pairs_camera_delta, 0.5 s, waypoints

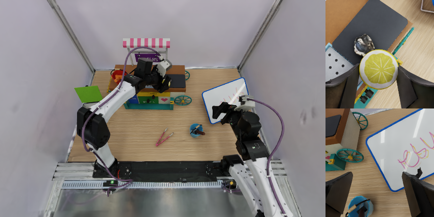R 298 0 733, -7 -71 70, 97 12 21, 87. L 11 -139 823, 69 -18 70, 58 71 -40, 58. Camera 863, -2 -51 -86

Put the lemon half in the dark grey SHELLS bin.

L: position x=-214 y=+64 z=+7 rotation rx=+3.4 ry=-14.8 rz=-20.1 grip=-11
